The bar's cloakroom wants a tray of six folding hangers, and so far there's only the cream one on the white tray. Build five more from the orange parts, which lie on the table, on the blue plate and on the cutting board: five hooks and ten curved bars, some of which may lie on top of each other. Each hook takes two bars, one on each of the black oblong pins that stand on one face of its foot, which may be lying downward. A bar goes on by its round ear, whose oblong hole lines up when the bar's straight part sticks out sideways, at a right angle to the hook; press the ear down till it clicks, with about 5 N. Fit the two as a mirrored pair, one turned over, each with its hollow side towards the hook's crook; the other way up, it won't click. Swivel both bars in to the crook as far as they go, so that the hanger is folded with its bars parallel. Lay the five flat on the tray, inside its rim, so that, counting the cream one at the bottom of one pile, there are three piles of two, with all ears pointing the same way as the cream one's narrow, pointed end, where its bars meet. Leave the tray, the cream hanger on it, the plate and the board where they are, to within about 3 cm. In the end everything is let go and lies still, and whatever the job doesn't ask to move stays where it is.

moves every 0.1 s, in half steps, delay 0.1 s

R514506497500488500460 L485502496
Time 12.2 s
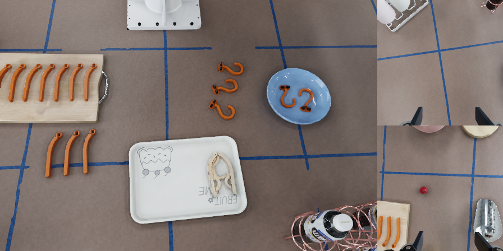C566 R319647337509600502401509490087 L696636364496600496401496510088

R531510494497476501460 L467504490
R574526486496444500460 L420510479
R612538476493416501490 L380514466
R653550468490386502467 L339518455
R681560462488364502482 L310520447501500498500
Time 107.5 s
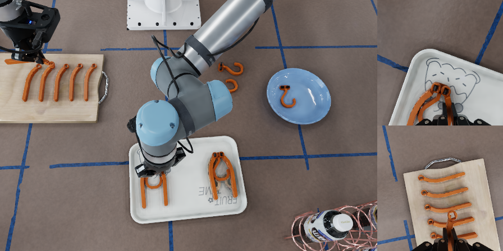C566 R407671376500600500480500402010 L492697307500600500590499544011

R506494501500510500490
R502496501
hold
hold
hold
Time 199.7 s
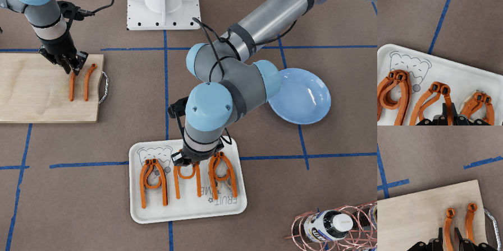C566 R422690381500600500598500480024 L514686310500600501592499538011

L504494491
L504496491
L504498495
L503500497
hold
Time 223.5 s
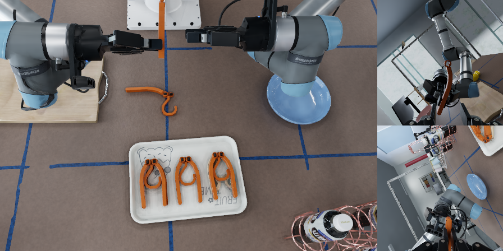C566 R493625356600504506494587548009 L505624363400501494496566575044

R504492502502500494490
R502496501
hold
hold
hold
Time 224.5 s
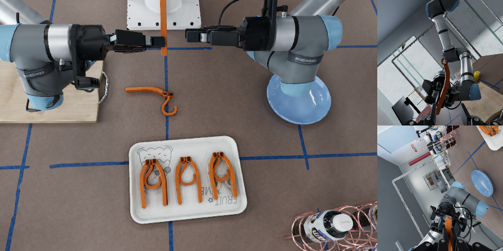C566 R494623357600500506497587550009 L504623363400500494496565576038

L431442553502508501493
L424450546502506501500
L432466532
L441480520
L458490512
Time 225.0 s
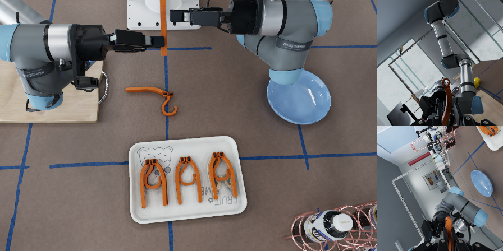C566 R493624357600500506497587550009 L495615369400500497498565576025

L473496508
L484498506
L491500505
L496500505
hold
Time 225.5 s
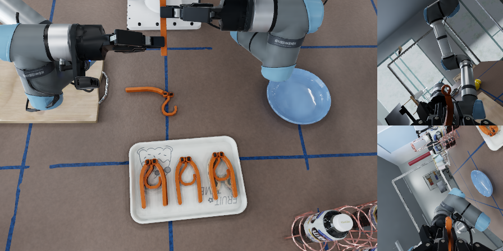C566 R493624357600500506497587550009 L491614370400500497498565576025

L502500501500502500489
L502500501500500500489
L503500499500500500475
L503500499500500500475
L503500499500500500484
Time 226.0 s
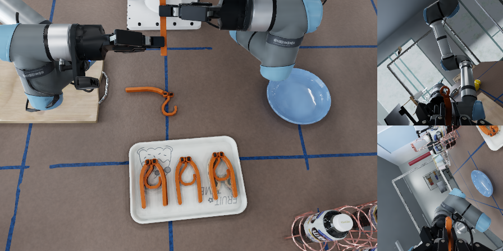C566 R493624357600500506497587550009 L491614370400499498498565576016

L503500499500500500486
L503502499500500500490
L503500499500500500490
L503502499500500500490
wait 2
R500500500500500500514
R500500500500500500514
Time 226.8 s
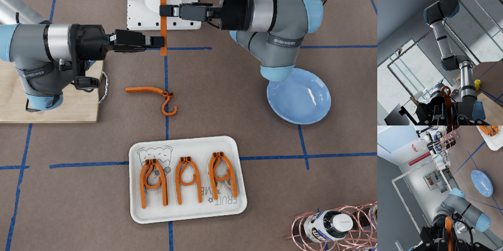C566 R493623357600500506497587550009 L491614370400499498498565576011

R500500500500500500514
R500500500500500500514
R483500499500500500511
R468500499
R428514500487496505500 L516500498
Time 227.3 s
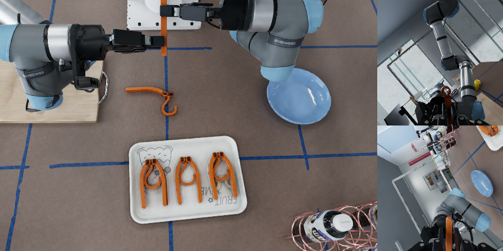C566 R493624356600500506497587550023 L491614370400499498498565576011

R392528504472494510500 L535500500
R396566514433488524500 L578524496512496481490
R410598522400482535500 L613546496527494463490
R432626532372474545500 L643584492548488434490
R447644536356466551500 L662614487566484411490
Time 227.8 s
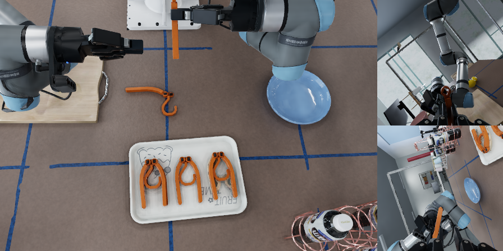C566 R481630357599510508488595528023 L499617370400506497501561579011

R457652540351454554500 L674636485577472396490
R460658544348442555500 L683648485582462385490
R460666548345428558500 L689652485581450382490
R459674550344416559500 L692654489578442379490
R458680552343400561500 L695654488568430377490
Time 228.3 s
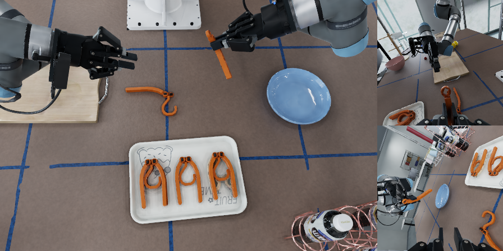C566 R475650362591540509466585460023 L523638367418558495510524597011

R455688555344384564500 L698658489561422374490
R453694554351374564500 L700658490550416373490
R452698556354366566500 L705658490543412370490
R457682549377382558500 L680636497534422386490
R460666542400398551500 L654612501527434403490
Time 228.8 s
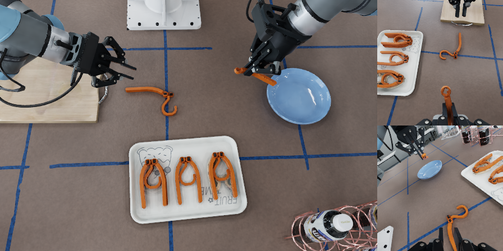C566 R471669366575566508476539411023 L548659363464593495480498598011

R468634534424418541500 L611574506517454431490
R474598526448440530500 L567542507509474458490
R483560519471462518500 L534520506505486478490
R491532511485480509500 L514508504502494490490
R496514509494490504500 L503504503
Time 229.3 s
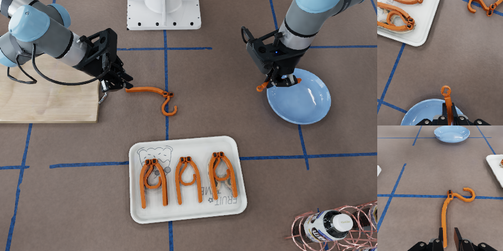C566 R467687370558581506508502400023 L564670363499600499457500590011

R498506506
R498504506 L497502503
R498502504
hold
hold
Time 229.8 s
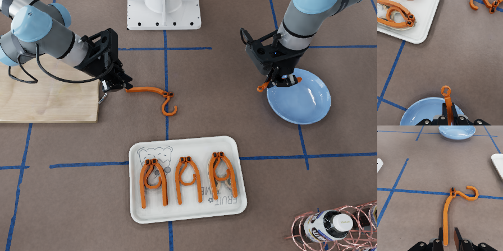C566 R467688371557582506511500401023 L565671363500600500457500590011

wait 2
R506512502 L486502503
R509526504 L472506505
R509540504 L432516512
R510552502 L396526519
R506550501 L358536526
R504544500 L330542532
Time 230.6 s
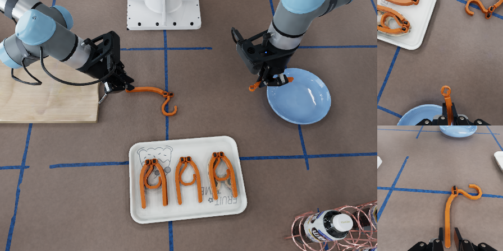C566 R467692372557582507511500401023 L557672365500600500457500590011

R503532499 L311548534
R503520499 L300550536
R501512498 L294550538
R501506498 L292550539
L309562535
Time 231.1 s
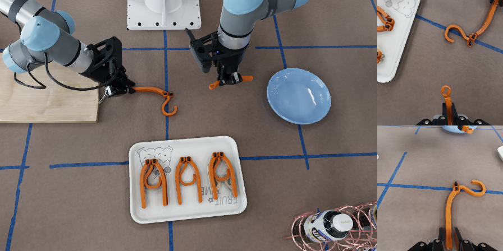C566 R468697372557582507511500401023 L529679370500600500457500590011

L327574533
L374574524
L415572516
L452554510
L476536505
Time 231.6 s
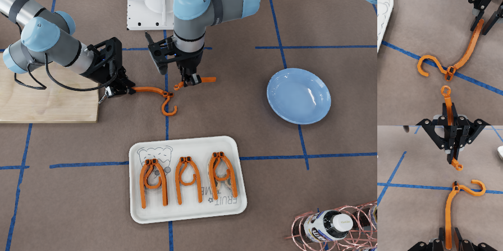C566 R468697372557582507511500401023 L506690374500600500457500590011

L488520502
L495510502
L497504501
hold
hold
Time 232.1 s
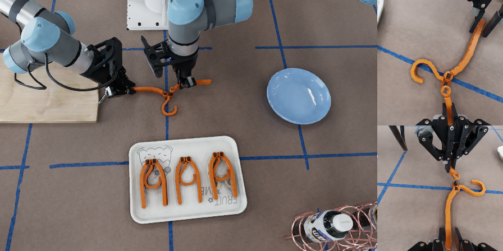C566 R468697372557582507511500401023 L504693374500600500457500590011

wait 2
L497500497500502500490
L492504494
L492508494
L493512495
L494512498
L498514499
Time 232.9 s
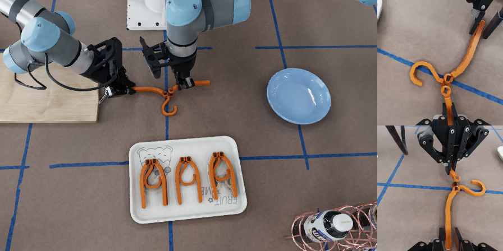C566 R468697372557582507511500401023 L503694374500600500457500590011

L498518499
L500522500
L500522500
L500522500
L500520500
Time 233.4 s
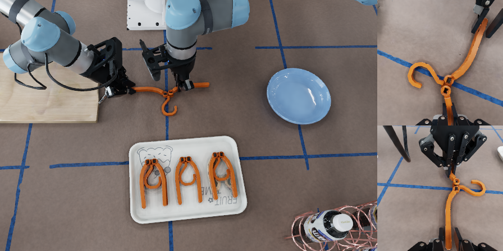C566 R468697372557582507511500401023 L503697374500600500458500591011

L500518500
L500514500
L500510500
L500506500
L502504501
